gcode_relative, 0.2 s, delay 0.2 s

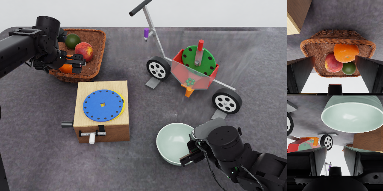R 235 -152 128, 78 29 -55, -42 90 -13, 32. L 491 253 124, 51 -7 -86, 11 99 -1, 73. Camera -138 0 753, 63 -1 -78, 0 -100 1

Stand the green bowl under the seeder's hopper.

T1 G91 G1 X-10.5 Y31.7 Z-11.1 A-5.2 B7.8 C-3.1 S32.3
T2 G91 G1 X-41.0 Y-14.8 Z17.7 A-0.7 B-5.8 C-3.0 S44.6
